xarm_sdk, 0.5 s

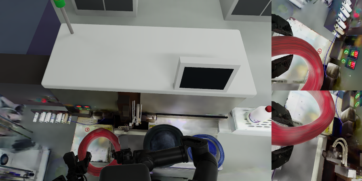R 294 62 152, 40 25 -88, 18 -97 -19, 55. L 277 285 149, 66 10 -75, 26 -96 10, 52. Camera 75 -40 1342, 47 -1 -88, -2 -100 -1
right.set_servo_cartesian([293.8, 62.3, 151.8, -167.7, -25.7, 5.0])
right.set_gripper_position(498)
left.set_servo_cartesian([276.6, 284.8, 149.1, 172.3, -40.9, 20.3])
left.set_gripper_position(466)

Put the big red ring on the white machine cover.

right.set_servo_cartesian([318.3, 84.5, 145.8, -167.7, -26.2, 7.5])
right.set_gripper_position(127)
left.set_servo_cartesian([291.9, 305.9, 143.7, 172.1, -41.3, 23.2])
left.set_gripper_position(101)
